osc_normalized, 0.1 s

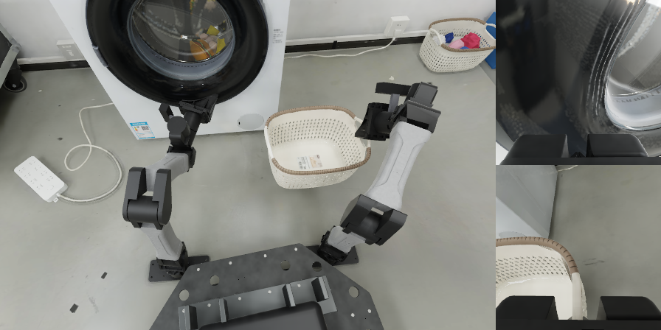R 287 -348 285, 68 20 -71, 2 -97 -26, 8. L 489 86 286, 90 -37 21, -25 -5 97, 0. Camera -180 18 950, 51 -3 -86, -8 -100 -2

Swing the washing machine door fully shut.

[0.002, 0.000, -0.028, -0.007, -0.005, 0.003, 1.00, -0.037, 0.007, 0.031, -0.011, -0.020, -0.010, 1.00]
